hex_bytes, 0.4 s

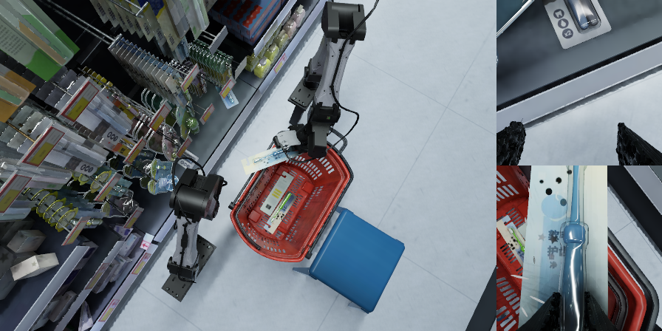R 143 1046 271, -44 88 -18, -34 3 94, 18. L -191 1211 160, -33 81 48, 85 3 53, 63. Camera 1488, 0 98 19, 100 0 0

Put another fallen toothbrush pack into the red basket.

73447E91FA357A1516DB88AE886AD99C48CB638570
